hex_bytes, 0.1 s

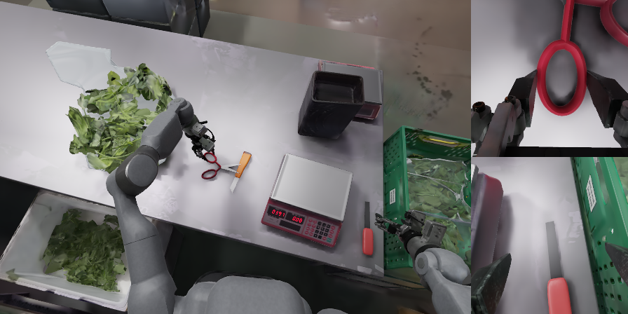R 553 916 204, 14 79 60, 97 0 -23, 88. L -117 1058 513, 31 93 -19, -62 5 -78, 45. Camera 1076, 0 90 44, 100 0 0

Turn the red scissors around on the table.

8008008008008008000008097F27F680B8037FDFFF
